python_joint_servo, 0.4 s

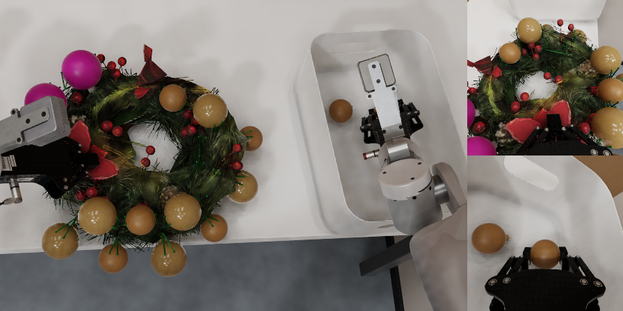R joints 54 32 -62 -43 41 25 -11, 683 -420 44, 74 -27 -61, 10 -85 51, 38. L joints -54 16 46 -39 -15 4 -60, 584 33 91, 22 -79 -57, -97 -25 -3, 1. Camera 294 -4 855, 36 -18 -92, -7 -98 17
right.servo_j([0.938, 0.565, -1.090, -0.748, 0.718, 0.438, -0.200])
right.gripper.move(0.038)
left.servo_j([-0.935, 0.285, 0.804, -0.677, -0.259, 0.068, -1.039])
left.gripper.move(0.001)

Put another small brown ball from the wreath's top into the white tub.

right.servo_j([0.951, 0.519, -1.105, -0.636, 0.704, 0.384, -0.166])
right.gripper.move(0.050)
left.servo_j([-0.920, 0.293, 0.821, -0.664, -0.245, 0.082, -1.035])
left.gripper.move(0.003)
